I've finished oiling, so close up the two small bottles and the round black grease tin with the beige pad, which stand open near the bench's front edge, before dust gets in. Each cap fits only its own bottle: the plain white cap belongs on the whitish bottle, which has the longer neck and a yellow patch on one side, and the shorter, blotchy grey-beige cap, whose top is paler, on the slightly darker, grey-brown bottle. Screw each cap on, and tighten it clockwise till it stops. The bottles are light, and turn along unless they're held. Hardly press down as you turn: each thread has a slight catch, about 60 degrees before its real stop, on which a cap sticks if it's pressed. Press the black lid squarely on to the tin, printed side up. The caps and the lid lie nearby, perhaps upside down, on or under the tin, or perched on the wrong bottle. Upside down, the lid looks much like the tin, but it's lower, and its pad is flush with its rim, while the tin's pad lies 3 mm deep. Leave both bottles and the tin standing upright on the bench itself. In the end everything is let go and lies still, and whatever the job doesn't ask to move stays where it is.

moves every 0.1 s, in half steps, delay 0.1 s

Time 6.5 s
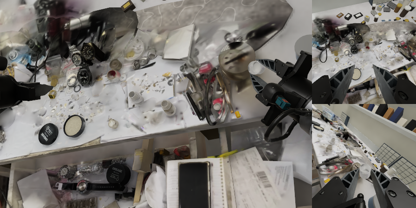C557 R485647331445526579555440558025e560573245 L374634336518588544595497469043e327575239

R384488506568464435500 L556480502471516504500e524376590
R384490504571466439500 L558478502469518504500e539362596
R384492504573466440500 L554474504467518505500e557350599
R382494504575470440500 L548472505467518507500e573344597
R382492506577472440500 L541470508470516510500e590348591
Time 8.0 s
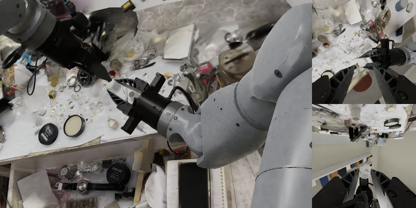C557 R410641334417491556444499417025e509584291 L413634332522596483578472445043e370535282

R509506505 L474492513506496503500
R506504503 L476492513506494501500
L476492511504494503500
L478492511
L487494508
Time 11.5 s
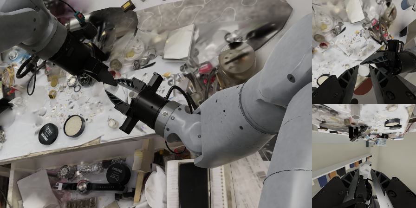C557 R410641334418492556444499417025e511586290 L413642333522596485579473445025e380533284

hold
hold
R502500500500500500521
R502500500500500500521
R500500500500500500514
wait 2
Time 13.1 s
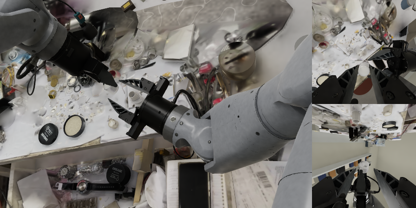C557 R415642330417492555444500417044e517587287 L413642333523596485579473446025e380533284

R539510481474502514500 L494500501
R526510486449502529500
R518510486429500543500e549530454
R514506490418502553500e558550435 L502504500500498500500e528494502
R521510497409510558500e554552431 L500506502500494502500e532492502
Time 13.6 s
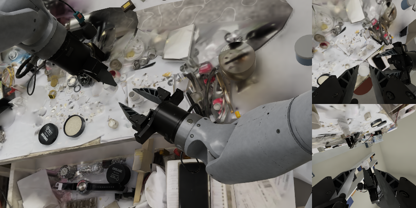C557 R420644327419496558449455426044e527591280 L413642333522596485580473446025e383532284

R517512494411510560500 L495508505501486508500
R513510492417510559500 L495512509503480508500
R513514492419512557500 L495514507501480508500
R511512493419514557500 L493514507501478510500
R505514495421518560500 L495516509503476510500e536498501
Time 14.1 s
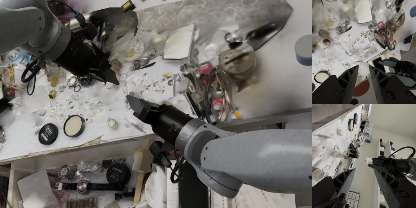C557 R423647326425504566487401491044e534601267 L412645335519598489588478459025e388531285

R499514496423524562500 L495518507503478510500e538498501
R487522494424534568500 L493516509502478512500
R477524495425540570500 L495514509503476510500
R467530493429548575500 L495516509503478510500
R464530499434556580500 L493518509503478510500
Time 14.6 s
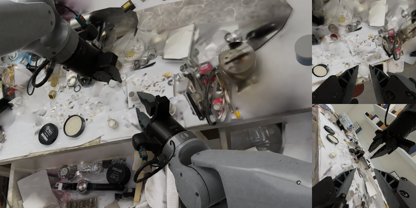C557 R422652327442513580551429548044e529613256 L412649337512599495597487479025e393532285

R456534494442558581500e395578443 L495518509503478508500e491512505
R456534496448560580500e382564445 L494518511503476508500e408532509
R456534498465554560500 L503518510503474506500
R458534500477548537500 L512518512502472500500e360594503
R465538505484534516500 L513522508500470498500e399600500
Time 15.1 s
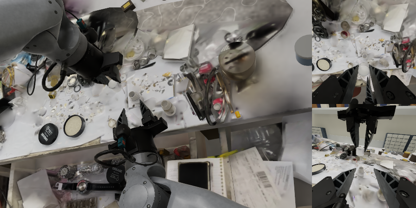C557 R415660328477524594597495525044e504629244 L409653340501600499600499498025e381539287

R468536510491526505500 L511528506500468498500
R482540516496516499500 L510534501500472500500
R485540518498506500500 L510536499500474500500
R494542525 L506528497500482500500
R496544526 L507520495498490498500
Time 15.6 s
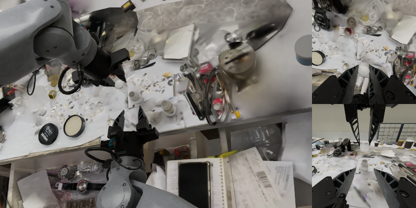C557 R410671332491529595600501509045e487630242 L410660342500600500598500522025e368557287

R498526516 L502510498e490526497
R499506508 L502508498e492520497
R497498504 L506506497
L504504499
L504502499
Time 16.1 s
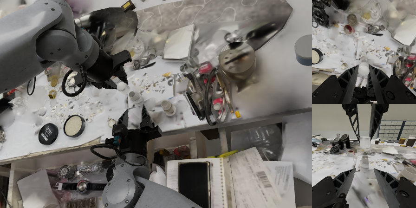C557 R410676334491529595600500509045e483630244 L410661341500600500597500525025e367561286

L504502499
L502502498
hold
hold
hold
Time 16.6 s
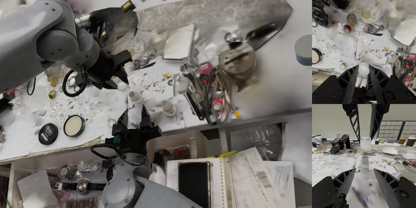C557 R410675334491529595600500509045e483630244 L410662341500600500597500525025e367562286

hold
R499502506 L500504500500494500500
R498504514 L500506502500486500500
R498506526 L498514502500474500500
R498508532 L498518502500464500500e487548492
R497506534 L498516498498470500500e485548490
R496506532 L500514498498480498500
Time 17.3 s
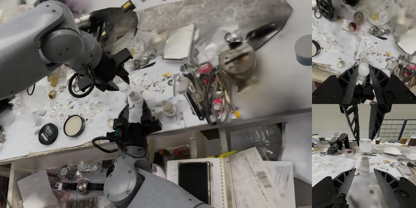C557 R409677339491529595600500509045e481629246 L410664342500600500590500544025e366566286

R497504524 L500508500500490498500
R498504514
R499502506 Le493522493
Le495522495
L503502496
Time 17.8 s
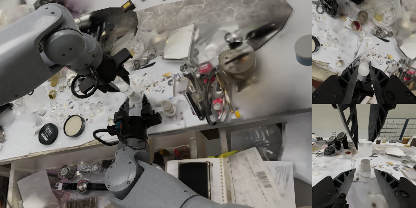C557 R409678343491529595600500509045e478627249 L410665342500600500587500549025e364571285

hold
L498498502
hold
hold
hold
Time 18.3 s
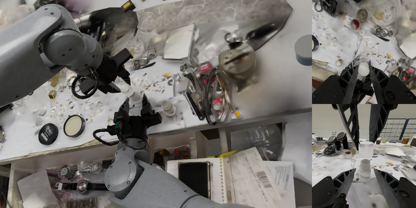C557 R409678344491529595600500509045e478627249 L410665342501600500587499550025e364571284

hold
hold
hold
R500500500498500500460
R500500500498500500460
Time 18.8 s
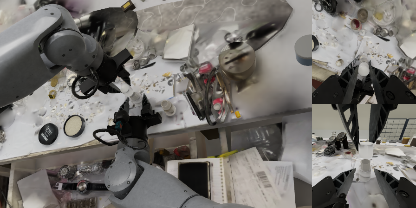C557 R409678343491529595600500509038e478627249 L410665342501600500587499550025e364572284

R500498500500500500469
R502500500500500500473
R502500500500500500473
R500500500500500500473
L500504500
L500508500
L502518500
L502528500e505544493
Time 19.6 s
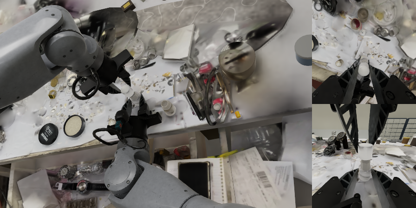C557 R409678344491530595600500509028e478627249 L410666342501600500587499550025e364573284

L500534498e505552491
L507536495
L500524500
L502514500
L500508500500512500500e505522495
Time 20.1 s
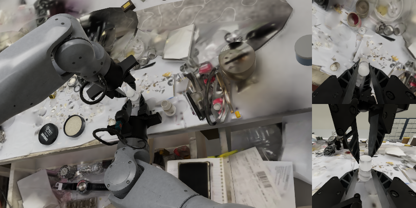C557 R409678344491530595600500509028e478627249 L410673342501600500587499550025e365580283

L500506500500524500500e503522494
L500506498498536500500
L500506500500548500500
L500506500500554500500
L500504498500554502500
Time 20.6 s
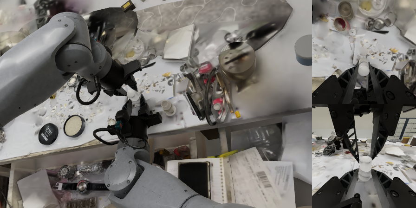C557 R409678344492530595600500509028e478627249 L410673342501600500598499519025e366582283

L500502498500554502500
L500500498500554500500
L500500500500554500500
L500500498500554500500
L498500498500554502500
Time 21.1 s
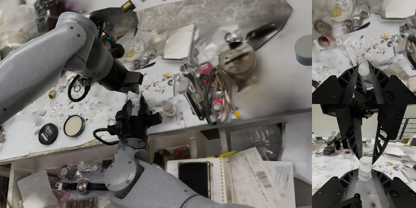C557 R409678344492530595600500509028e478627249 L410674341501600500595499470025e367579284

L494500499499556504500
L496500497499556504500e528458516
L496500497500556502500
L496500497500556502500
L498500498500554502500
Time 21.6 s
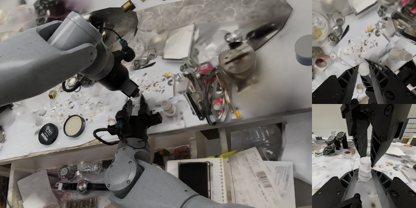C557 R409678344492530595600500509028e478627249 L410674341501600500568499427025e373566288

L498500498500554502500e535464511
L498500498500556502500e533468509
L498500498500558502500
L498500498500556502500
L498500498500544502500
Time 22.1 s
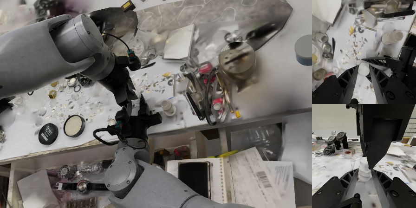C557 R409678343492530595600500509028e478627249 L410674341501600500524500403025e379560290

L498500498500532502500
L498500498500516502500
hold
hold
hold
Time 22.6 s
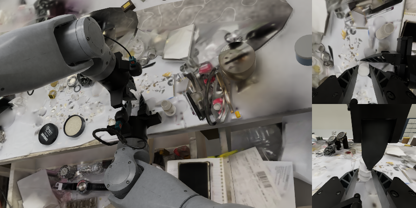C557 R409678343491530595600500509028e478627249 L410674341500600500505500400026e381558291

R502500500500502500518 L498500500500500500514
R502500500500502500518 L500500500500500500514
R504502501500500500515 L500500500500500500510
R506506501
R506506501
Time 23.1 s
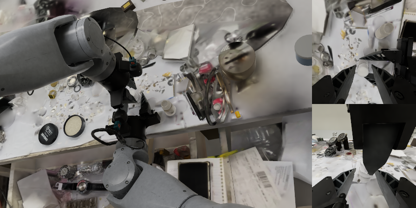C557 R408677344491529595600501509045e478627249 L410674341500600500505500400038e381558291

R502504498
hold
L500480500
L500462500
R502494484 L489442494500468500500
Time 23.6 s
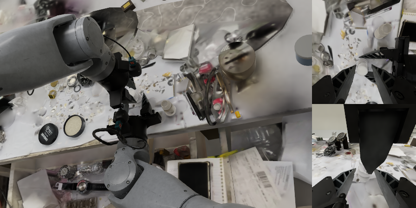C557 R409678344491529595600501509045e479627248 L410672341500600500505500400038e380557290

R504486470 L478434485500436500500
R521468440500496500500 L469456479500414498500
R540454419498490500500 L467484473500402498500
R572452419498482500500 L464502467500398498500
R595452430500478500500 L465506461499396496500
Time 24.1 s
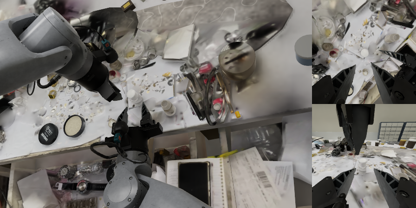C557 R413669332487530595599501514045e493630243 L403662337499600501566501425038e366553285

R611456441500474498500 L459504460498386498500
R611460441500472498500 L450502455496374499500e461472474
R580520477501482496500 L442518451494370503500e463484475
R543580512501490496500e528482516 L434534450493370505500e456510472
R513582522e491500523 L451548459493414505500e467532479
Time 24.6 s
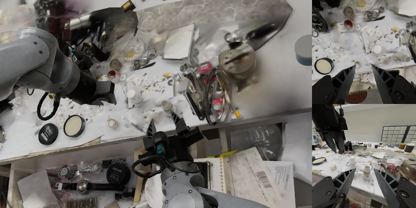C557 R434665321468529590594502533045e525624237 L396665331502600503600498501038e356555280

R501550522 L481550475494476501500
R492520511 L505526497
R495506503 L500510500
hold
hold
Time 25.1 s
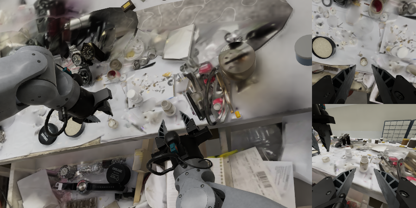C557 R435675324468529590594500534045e523624240 L391672327500600500597500525038e353560278

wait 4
L502506500
L500514500
L500524500
L498530500e496536497
L498532498e495540495
L501530496
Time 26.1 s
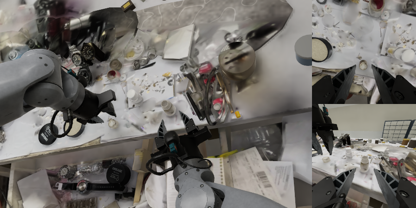C557 R434675324468529590594500534045e523624240 L392677327500600500597500525038e353564279

L498522498
L500514500
L500506500
Le495510495
Le493508495
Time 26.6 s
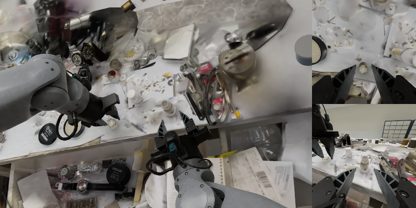C557 R434675324468529590594500534045e523624240 L392681327500600500597500525038e354568279

hold
hold
hold
L498500500500500500480
L498500500500500500480
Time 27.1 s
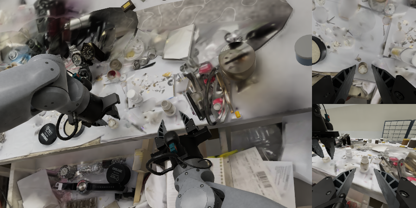C557 R434675324468529590594500534045e523624240 L392681327500600500597500525035e353569278

L498500500500500500488
L500500500500500500494
L500500500500500500494
L500500500500500500494
L500500500500500500504
hold
L500494500
L500486500
R498500500500508500500 L502464500
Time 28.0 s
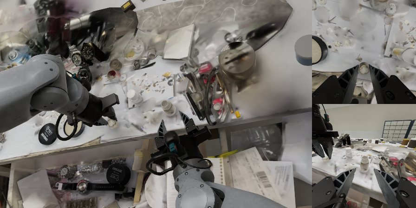C557 R434675324468529590594500534045e521625239 L391680327500600500597500525025e352568278

R496500499500516500500 L502448502
R486500496498532500500 L517424506502494498500e478482483
R482502496498546500500 L531408506502488498500e480484485
R475506509497538504500 L577434513503472496500
R478512527497528504500 L605470515502458498500
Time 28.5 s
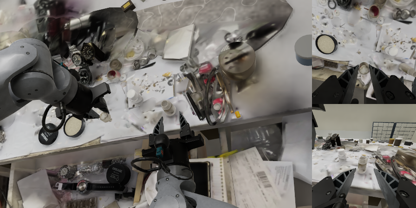C557 R434675325491529595600499510045e510629238 L395665327500600500594500534025e350565276

R492512539500516502500 L624492509500456500500e557548536
R492508539 L622500507498456500500e562566531
R502506531 L625508503499456496500
R503504521 L621510505499458496500
R501502510 L582512503498472498500e557550514
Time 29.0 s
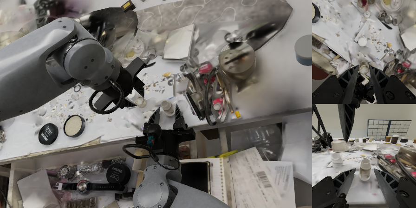C557 R432677332500530595600500500045e499631240 L424663330500600500572500569025e363574283

R501500504 L550516501500486500500e534552501
L525514495498492498500
L513506496
hold
hold
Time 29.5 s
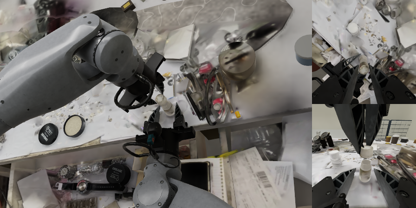C557 R432678333500530595600500500045e499631241 L433666331500600500565500576025e371581285

hold
hold
R500500500500500500460 L502500498500492500500
R500500500500500500460 L500502500500484500500
R500500500500500500469 L500504498500468500500
R500500500500500500474 L500506498500454500500e500542484
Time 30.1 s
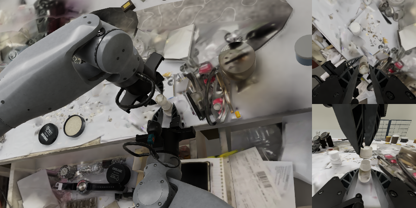C557 R432678333500530595600500500027e499631241 L432666331500600500557500582025e371582285

R500500500500500500474 L502508498500450498500e501552482
R500500500500500500474 L507512493497446495500
L503512496498446498500
L502512498500448500500
L502520498500468500500
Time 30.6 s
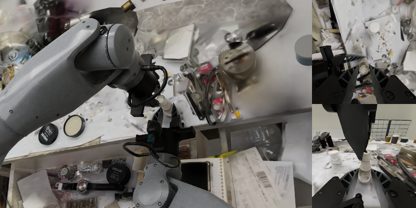C557 R432678333500530595600500500027e499631241 L432668331500600500513500599025e371590282

L502524498498486500500e510534485
L500520498500494500500e508530487
L502516500
L500508500500510500500
L498508500500524500500
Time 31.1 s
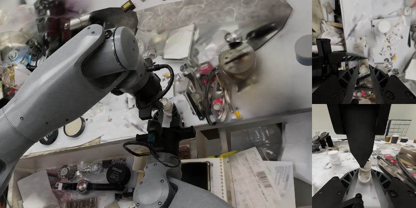C557 R432678333500530595600500500027e499631241 L433671331501600500503500600025e373594280

L496508499500540502500
L496506499502552502500
L496506499502554502500
L496504499502554502500
L498504500500556502500
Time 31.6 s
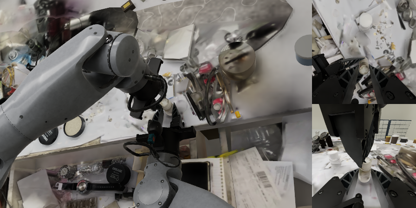C557 R432678333500530595600500500027e499631241 L433672331501600500543500590025e373592281

L498502502500556500500
L498500502502554500500
L500500502502554500500
L500500502502556500500
L500500502500556500500
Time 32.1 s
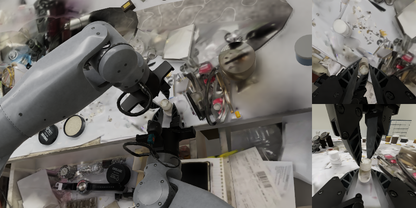C557 R432678333500530595600500500027e499631241 L433672330501600500582499557025e373590282

L500500500502554500500
L500500500502554502500
L500500500502556500500
L500500502500556500500
L500500500500554500500
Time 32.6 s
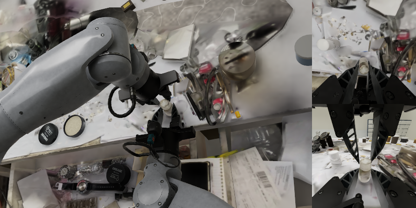C557 R432678333500530595600500500027e499631241 L433672330501600500600499509025e373587284

L502500500500554500500
L502500500502556500500e507478511
L502500500502556500500e507476511
L500500498500544502500
L500500498500532502500
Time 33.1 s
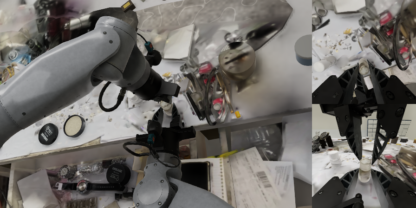C557 R432678333500530595600500500027e499631241 L433673330501600500592499461025e374583285

L500500500500516500500
Le503486505
Le503486505
hold
hold
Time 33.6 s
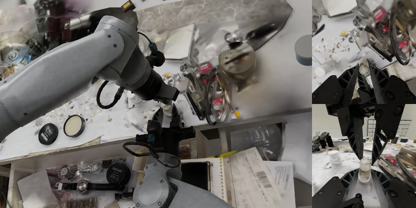C557 R432678333500530595600500500027e499631241 L433673330501600499588499452025e374581286

hold
R500500500500500500519 L502498500500500500540
R500500500500500500519 L502500500500500500540
R502500500500502500517 L500500502502500500540
L498500502502500500528
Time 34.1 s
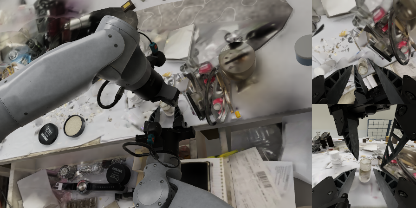C557 R432678333500530595600500500043e499631241 L433673330501600500588499452061e375581286

L500500498500500500516
L501500496498500500506
hold
hold
hold
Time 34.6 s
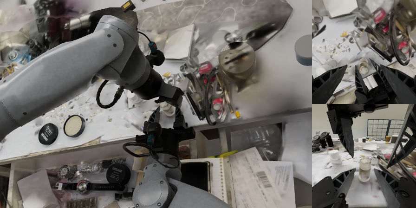C557 R432678333500530595600500500045e499631241 L433672331501600500588499452081e374580286

L500484498
L500468498
R501496494 L463448505
R500494484 L424436508e439428491
R503486466498498500500 L387458510e424422481
R505482450498496498500 L369482510504500503500
